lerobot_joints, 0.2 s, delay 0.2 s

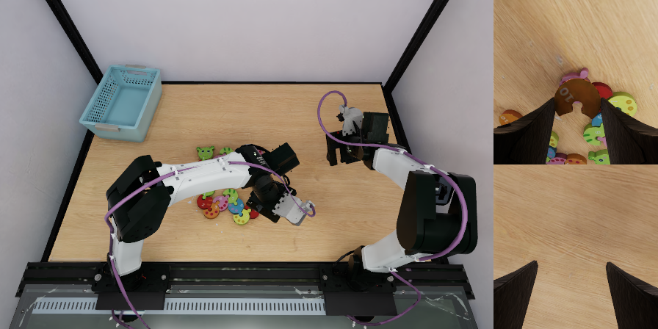R joints -4 90 47 -7 -13 -16, 374 -305 76, 66 17 -73, 27 -96 1, 76. L joints -60 113 86 -47 17 66, 195 -68 79, -12 -36 -93, -79 60 -13, 49. Camera -119 -3 849, 50 0 -86, 0 -100 0
{"right_j1.pos": -4.1, "right_j2.pos": 89.9, "right_j3.pos": 47.4, "right_j4.pos": -6.8, "right_j5.pos": -12.7, "right_j6.pos": -15.6, "right_grip.pos": 85, "left_j1.pos": -60.0, "left_j2.pos": 113.1, "left_j3.pos": 85.9, "left_j4.pos": -47.5, "left_j5.pos": 17.4, "left_j6.pos": 66.3, "left_grip.pos": 55}

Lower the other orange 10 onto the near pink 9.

{"right_j1.pos": -4.1, "right_j2.pos": 89.9, "right_j3.pos": 47.4, "right_j4.pos": -6.8, "right_j5.pos": -12.7, "right_j6.pos": -15.6, "right_grip.pos": 86, "left_j1.pos": -65.3, "left_j2.pos": 121.6, "left_j3.pos": 96.3, "left_j4.pos": -60.1, "left_j5.pos": 19.0, "left_j6.pos": 77.6, "left_grip.pos": 41}
